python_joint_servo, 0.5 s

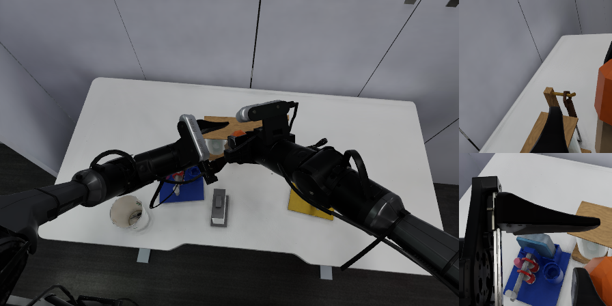R joints 43 97 -68 0 14 20, 357 25 346, 55 53 -64, 48 -83 -28, 35. L joints -16 97 -42 53 -49 -10, 364 50 323, 54 -81 -25, -84 -46 -30, 56. Camera 83 24 858, 42 4 -91, 9 -100 0
right.servo_j([0.758, 1.698, -1.188, 0.002, 0.251, 0.347])
right.gripper.move(0.035)
left.servo_j([-0.283, 1.700, -0.730, 0.925, -0.856, -0.174])
left.gripper.move(0.056)

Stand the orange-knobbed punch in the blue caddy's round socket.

right.servo_j([0.757, 1.694, -1.189, -0.010, 0.235, 0.335])
right.gripper.move(0.000)
left.servo_j([-0.228, 1.644, -0.665, 1.001, -0.851, -0.192])
